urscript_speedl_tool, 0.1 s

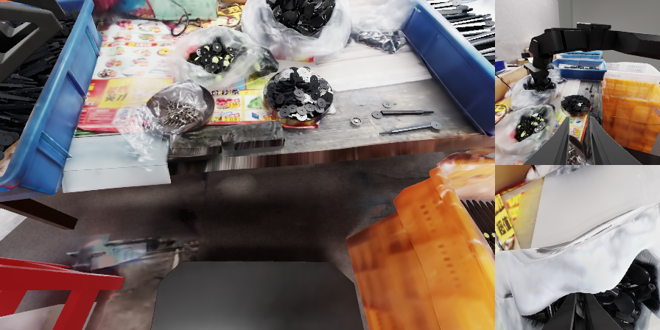R 99 211 490, 5 93 35, 97 4 -25, 7. L -180 102 211, 95 -1 30, 30 0 -95, 21. Base. Camera 292, 0 87 50, 100 0 0

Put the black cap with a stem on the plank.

speedl(in_tool([0.000, 0.000, 0.000, 0.00, 0.00, 0.00]), a=5) # right
rq_move(255) # right
speedl(in_tool([0.000, 0.000, 0.000, 0.00, 0.00, 0.00]), a=5) # left
rq_move(200) # left
set_base([0.000, 0.000, 0.00])
